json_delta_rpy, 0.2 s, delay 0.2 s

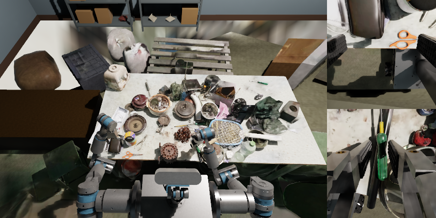R 444 -198 53, 24 -12 -96, 36 -91 21, 25. L 417 395 148, 1 0 -100, -1 -100 0, 93. Camera -113 42 1372, 56 1 -83, 1 -100 -1

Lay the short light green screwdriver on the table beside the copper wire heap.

{"right": {"position": {"x": 1.4, "y": -1.7, "z": -7.2}, "grip": 0.28}}
